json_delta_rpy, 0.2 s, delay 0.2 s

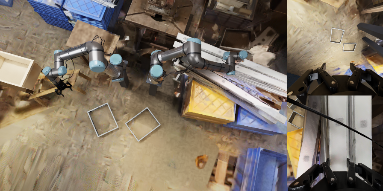R 323 -882 867, 0 -1 -100, 99 -12 0, 63. L -431 538 967, -36 -47 -81, 79 -61 0, 88. Camera -596 -256 3012, 17 5 -98, 29 -96 0

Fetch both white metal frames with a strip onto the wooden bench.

{"right": {"grip": 0.25}}
